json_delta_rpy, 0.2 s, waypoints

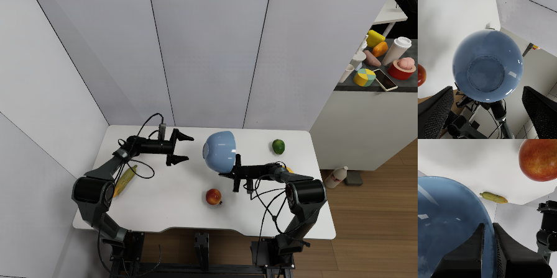R 285 -74 169, 15 88 -44, -98 7 -19, 9. L 347 75 265, 24 -88 -42, 55 -24 80, 86. Camera -170 -36 1091, 57 3 -82, 4 -100 0

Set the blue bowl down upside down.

{"right": {"position": {"x": -2.7, "y": -0.1, "z": 2.6}, "rotation": {"roll": 2.0, "pitch": 1.5, "yaw": -0.6}, "grip": 0.00}, "left": {"position": {"x": 0.2, "y": -10.8, "z": -4.7}, "rotation": {"roll": -1.6, "pitch": 0.4, "yaw": -0.5}}}
